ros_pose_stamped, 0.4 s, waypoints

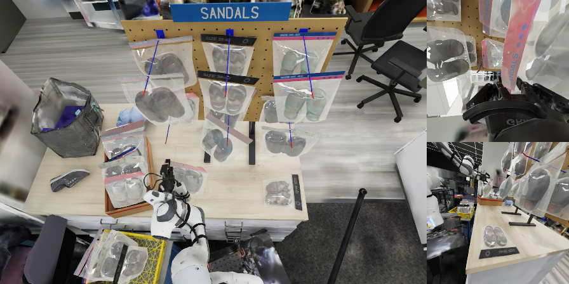R 572 84 377, 93 -33 -15, -18 -4 -98, 44. Camera 10 -1 1447, 48 -12 -87, -35 -94 -6
pose: {position: {x: 0.5722, y: 0.0839, z: 0.3771}, orientation: {x: -0.467, y: 0.598, z: -0.550, w: 0.349}}
gripper: {position: 0.0435}

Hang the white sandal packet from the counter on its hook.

pose: {position: {x: 0.6016, y: 0.1562, z: 0.4193}, orientation: {x: -0.526, y: 0.545, z: -0.514, w: 0.403}}
gripper: {position: 0.0044}
